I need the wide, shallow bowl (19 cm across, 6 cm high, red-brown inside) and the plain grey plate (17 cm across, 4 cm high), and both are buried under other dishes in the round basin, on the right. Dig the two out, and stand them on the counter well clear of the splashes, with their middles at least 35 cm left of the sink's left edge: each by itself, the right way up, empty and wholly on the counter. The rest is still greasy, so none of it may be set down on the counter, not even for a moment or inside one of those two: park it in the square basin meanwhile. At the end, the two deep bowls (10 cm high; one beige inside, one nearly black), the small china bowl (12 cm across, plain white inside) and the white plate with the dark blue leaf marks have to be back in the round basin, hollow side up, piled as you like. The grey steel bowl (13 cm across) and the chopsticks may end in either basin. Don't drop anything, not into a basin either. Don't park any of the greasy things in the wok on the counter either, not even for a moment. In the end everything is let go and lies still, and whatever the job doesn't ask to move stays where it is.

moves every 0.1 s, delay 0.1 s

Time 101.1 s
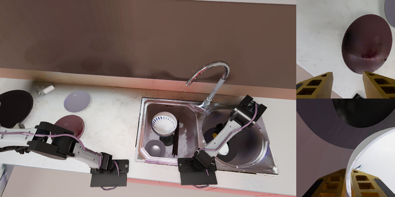C558 R609764341469593478552497415004 L366698315507592540561465571040

R530493506506474484496
R532495508506474483496
R533497509506473483496
R534497511507473482496
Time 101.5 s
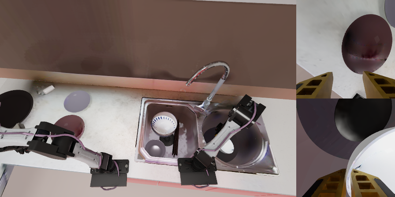C558 R614765341485596478570494429004 L366698315507592540561464571040

R536500512507473482496
R537501514507473481496
R538507516507475481496
R536509516507477482496
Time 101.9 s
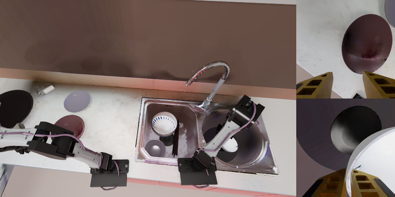C558 R619768342501598481585489448004 L366698315508592540561464571040

R532508515506482484496
R526511512504487488496
R520512509502491491496
R516512507502494493496
